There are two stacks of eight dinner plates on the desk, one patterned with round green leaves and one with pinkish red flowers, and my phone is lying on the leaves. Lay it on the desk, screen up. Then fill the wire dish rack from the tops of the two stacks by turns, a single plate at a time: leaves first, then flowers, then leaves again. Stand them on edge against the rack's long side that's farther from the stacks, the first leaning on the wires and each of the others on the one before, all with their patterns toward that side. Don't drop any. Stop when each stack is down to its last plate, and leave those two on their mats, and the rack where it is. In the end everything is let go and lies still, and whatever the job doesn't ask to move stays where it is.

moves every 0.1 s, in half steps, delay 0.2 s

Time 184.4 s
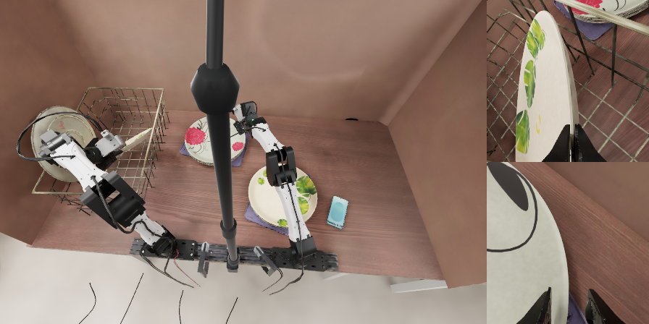C557 R505720456474570567583481552020 L392675379532569565559539429003

L500490502
L502492502
L502492502
L502492502
L502492502
L502492502
L502494502
L502494502
hold
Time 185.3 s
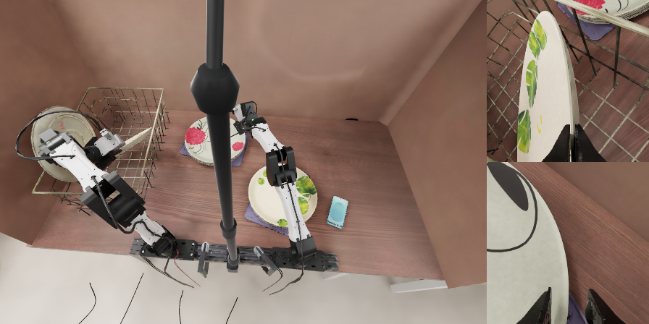C557 R505720456474570567583481552020 L392674379531569565560539430003

hold
hold
hold
hold
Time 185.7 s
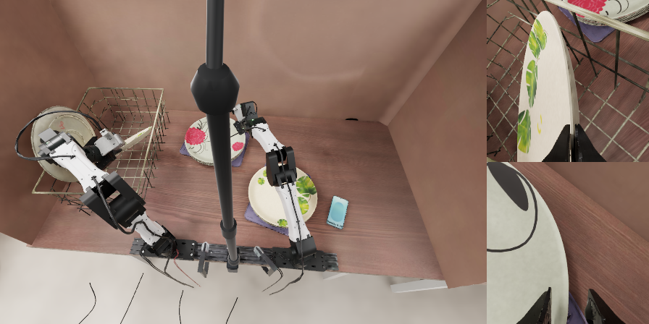C557 R505720456474570567583481552020 L392673379531568566559540430003

L502498504500496498490
L507494505500490498497
L515488509499482494498
L525488508497474488498
L533498505490466481498
L531508505486462475498
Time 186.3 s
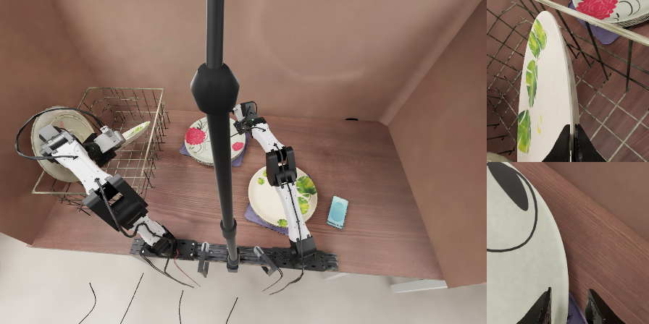C557 R505720456474570567583481552020 L393669382527566570559546434003

L524514504484458473498
L518516504484454473498
L516518505482452476498
L516518505482452478498
